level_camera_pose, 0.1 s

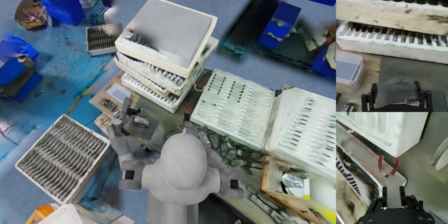R 133 1180 481, -2 69 72, -22 70 -68, 23. L -242 1115 525, 25 57 78, 95 2 -32, 71. Camera 1312, 0 92 40, 100 0 0
R533795370498569572478570432023 L440779381525557578595502468071

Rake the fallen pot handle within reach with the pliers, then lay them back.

R527796360496570571477569431000
